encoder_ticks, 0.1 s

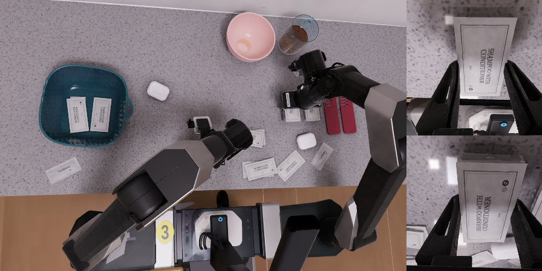R joints 16 124 -83 41 -1 13, 358 -227 31, 0 0 -100, 6 -100 0, 47. L joints -55 122 -73 37 6 -58, 201 56 30, -1 0 -100, 7 -100 0, 46. Camera 152 197 857, 14 -18 -97, -2 -98 18
2233,3457,1100,2511,2037,2194,47,1420,3432,1223,2465,2115,1385,46

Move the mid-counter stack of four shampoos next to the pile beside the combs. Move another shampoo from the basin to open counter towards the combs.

2230,3463,1109,2495,2039,2190,35,1416,3440,1232,2447,2118,1381,20
